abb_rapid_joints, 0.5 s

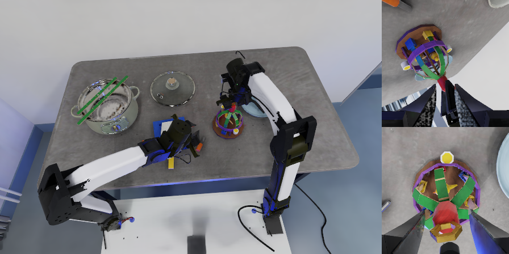R joints 16 108 104 -73 0 0, 391 -197 158, 17 5 -98, 26 -97 0, 46. L joints -58 84 60 -12 -17 -153, 275 -33 195, 65 -50 -58, 76 41 50, 20. Camera -118 -3 891, 50 -2 -87, -7 -100 -2
T_ROB_R: MoveAbsJ [15.7,107.9,103.6,-72.8,-0.1,0.2], vmax, fine, tool0;
T_ROB_R: g_MoveTo 46.0;
T_ROB_L: MoveAbsJ [-58.4,83.6,60.3,-12.0,-17.1,-152.7], vmax, fine, tool0;
T_ROB_L: g_MoveTo 20.0;

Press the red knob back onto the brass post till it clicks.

T_ROB_R: MoveAbsJ [15.7,100.3,107.4,-84.5,-0.1,0.0], vmax, fine, tool0;
T_ROB_R: g_MoveTo 46.4;
T_ROB_L: g_MoveTo 19.7;
